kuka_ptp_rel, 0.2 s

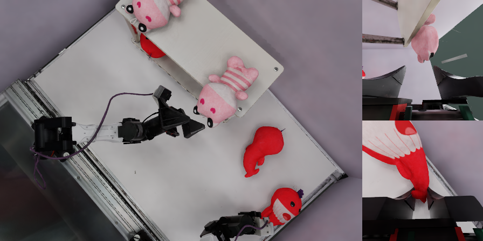R joints -13 107 44 27 29 4, 395 -480 30, 58 -63 -51, -62 -75 23, 28. L joints -38 116 68 75 -17 -105, 451 -25 343, 85 -30 44, -25 51 83, 83. Camera 394 -41 1191, 4 5 -100, 75 -66 0

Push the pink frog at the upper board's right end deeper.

R: PTP_REL {A1 0.00, A2 0.00, A3 0.00, A4 0.00, A5 0.00, A6 0.22}
R: GRIP(0.0)
L: PTP_REL {A1 -0.01, A2 0.06, A3 -0.05, A4 -0.04, A5 0.02, A6 -0.03}
L: GRIP(84.0)
